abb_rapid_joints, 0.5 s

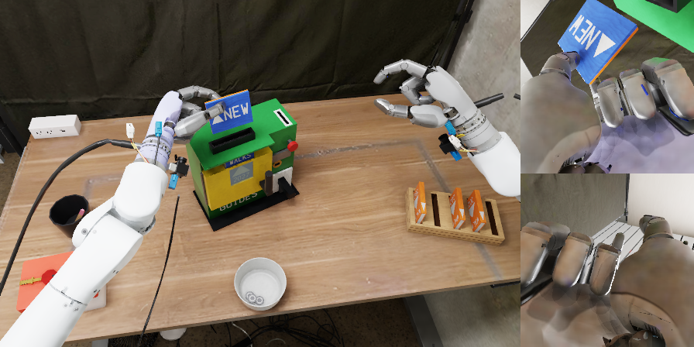R joints -27 -73 -44 -87 6 53 -31, 548 -219 428, 37 90 -25, -76 13 -64, 27, tips -63 -141 230, -59 -177 230, -30 -142 132, -9 -145 129, 10 -152 121. L joints 34 49 28 -118 -36 22 21, 639 60 372, 26 -94 -21, 94 30 -16, 5, tips -50 165 210, -50 179 213, -24 157 120, -4 160 116, 15 165 107. Camera 35 94 876, 62 -11 -77, -18 -98 0
T_ROB_R: MoveAbsJ [-26.5,-73.0,-44.2,-86.5,5.7,53.2,-30.7], vmax, fine, tool0;
T_ROB_R: g_MoveTo 27.0;
T_ROB_R: Set_thumb [-63.0,-141.5,230.1];
T_ROB_R: Set_index [-58.7,-177.1,230.4];
T_ROB_R: Set_middle [-30.1,-141.9,132.1];
T_ROB_R: Set_ring [-9.4,-144.7,128.6];
T_ROB_R: Set_little [9.5,-152.0,120.9];
T_ROB_L: MoveAbsJ [33.6,49.4,27.9,-118.3,-35.8,21.8,20.7], vmax, fine, tool0;
T_ROB_L: g_MoveTo 5.1;
T_ROB_L: Set_thumb [-49.5,165.2,210.3];
T_ROB_L: Set_index [-49.8,179.4,212.5];
T_ROB_L: Set_middle [-24.5,157.5,119.7];
T_ROB_L: Set_ring [-3.6,159.5,115.9];
T_ROB_L: Set_little [15.3,165.5,107.5];

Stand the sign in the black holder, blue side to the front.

T_ROB_R: MoveAbsJ [-31.4,-72.7,-41.3,-83.5,15.8,55.4,-24.5], vmax, fine, tool0;
T_ROB_R: g_MoveTo 29.3;
T_ROB_R: Set_index [-58.7,-177.0,230.4];
T_ROB_R: Set_ring [-9.4,-144.7,128.5];
T_ROB_L: MoveAbsJ [34.3,48.9,31.9,-117.6,-26.8,18.5,25.6], vmax, fine, tool0;
T_ROB_L: g_MoveTo 0.0;
T_ROB_L: Set_thumb [-49.7,164.7,210.6];
T_ROB_L: Set_index [-49.7,179.2,212.4];
T_ROB_L: Set_ring [-3.6,159.5,116.0];
T_ROB_L: Set_little [15.3,165.5,107.4];
